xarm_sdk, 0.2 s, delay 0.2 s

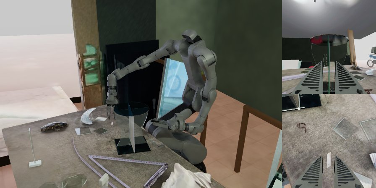R 590 -179 53, 12 33 -94, 95 -32 1, 39. L 378 225 164, 96 -9 27, -9 -100 -1, 39. Camera 1006 1690 959, -32 -88 -34, -94 34 0
right.set_servo_cartesian([589.7, -179.3, 52.9, 179.7, -20.2, 71.4])
right.set_gripper_position(273)
left.set_servo_cartesian([378.0, 225.5, 164.1, -2.8, -74.2, 177.6])
left.set_gripper_position(277)

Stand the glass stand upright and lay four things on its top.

right.set_servo_cartesian([590.0, -179.9, 39.4, 180.0, -20.0, 70.7])
right.set_gripper_position(188)
left.set_servo_cartesian([378.2, 225.6, 164.3, -2.7, -74.2, 177.5])
left.set_gripper_position(282)
